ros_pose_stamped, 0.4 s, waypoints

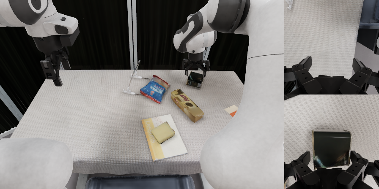R 654 -312 64, -10 -16 -98, -42 -89 19, 85. L 333 256 316, 0 2 -100, -100 -2 0, 85. Camera -141 -16 669, 73 1 -69, 0 -100 -2
right_pose: {position: {x: 0.6543, y: -0.3118, z: 0.0636}, orientation: {x: 0.971, y: -0.218, z: -0.032, w: 0.089}}
right_gripper: {position: 0.0849}
left_pose: {position: {x: 0.3327, y: 0.2559, z: 0.3161}, orientation: {x: -0.714, y: 0.700, z: 0.005, w: 0.005}}
left_gripper: {position: 0.0849}

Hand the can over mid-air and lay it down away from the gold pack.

right_pose: {position: {x: 0.6612, y: -0.3158, z: 0.0587}, orientation: {x: 0.969, y: -0.228, z: -0.023, w: 0.091}}
right_gripper: {position: 0.0850}
